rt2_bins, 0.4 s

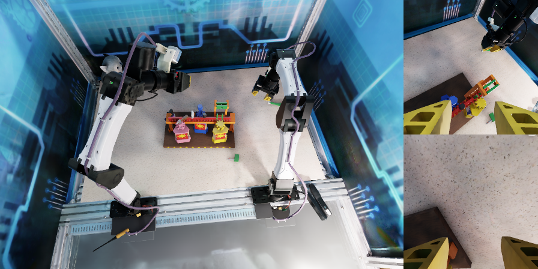R 438 -310 138, 2 21 -98, -45 -87 -20, 42. L 322 36 425, 47 -69 -55, -63 -70 33, 33. Camera -185 9 982, 46 -2 -89, -9 -100 -2

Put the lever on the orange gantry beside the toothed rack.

0 135 109 117 110 133 75 139 128 128 128 128 128 128 163
